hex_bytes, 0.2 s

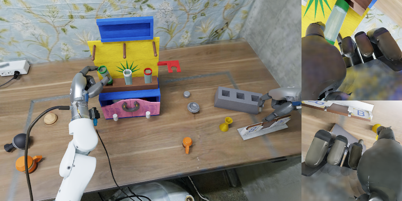R 426 630 377, -14 97 -21, -17 -23 -96, 41, tips -56 -135 236, -55 -187 237, -22 -139 139, -2 -145 133, 13 -153 127. L -175 540 507, 61 32 72, -77 0 64, 28, tips -52 151 217, -53 192 218, -21 150 135, -3 156 125, 14 163 110. Camera 793, 0 82 58, 100 0 0

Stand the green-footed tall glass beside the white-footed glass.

93A74D7F491E959764883800800800800800800800800800800800800800800800800800800800800800FFF800800800800800800800800800800800800800800800
